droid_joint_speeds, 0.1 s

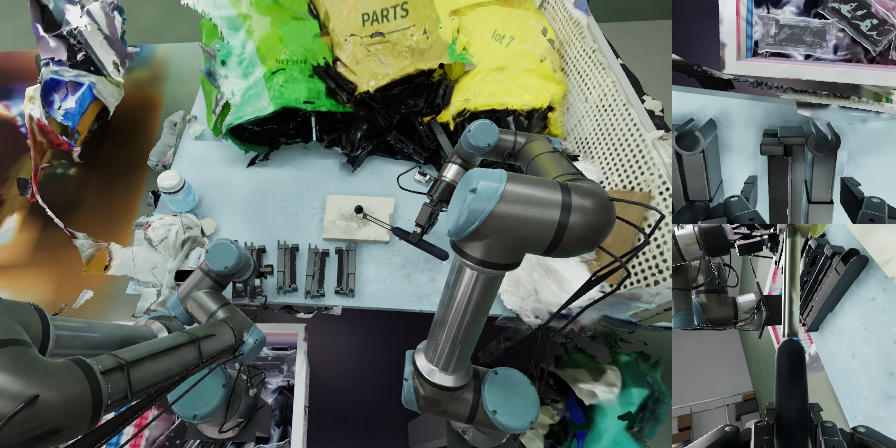R joints 78 -63 93 -55 -70 105, 388 -159 148, -76 51 -40, 27 -31 -91, 29. L joints 51 -107 159 -154 -79 -42, 328 282 26, 29 3 -96, -9 100 1, 70. Camera -123 28 1038, 53 2 -85, 3 -100 0

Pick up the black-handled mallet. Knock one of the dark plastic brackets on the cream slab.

[0.00, 0.00, 0.00, 0.00, 0.00, 0.00, 1.00, -0.26, -0.52, -0.37, 0.92, 0.07, -0.25, 0.20]
